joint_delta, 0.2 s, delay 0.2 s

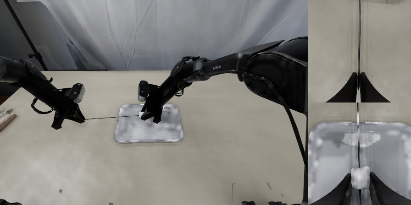R joints 29 125 -82 51 48 -99, 335 36 50, -6 60 -80, 100 9 -1, 21. L joints 11 107 -60 -27 54 113, 314 276 52, 2 -35 -94, -100 -8 1, 1. Camera -15 -4 459, 71 0 -70, -1 -100 -1

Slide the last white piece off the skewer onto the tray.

R405454576504534403490 L500500500499500499499
